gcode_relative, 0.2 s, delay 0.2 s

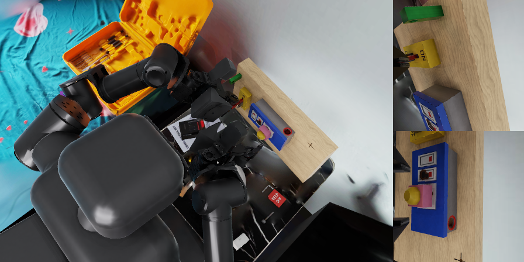R 445 6 178, 91 -8 -41, -9 -100 0, 57. L 507 149 160, 68 -31 -67, -42 -91 0, 0. Camera 33 -205 1086, 30 34 -89, 75 -66 0

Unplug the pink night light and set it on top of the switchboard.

T1 G91 G1 X0.0 Y0.0 Z0.0 A0.0 B0.0 C0.0 S56.2
T2 G91 G1 X0.5 Y-0.4 Z-8.9
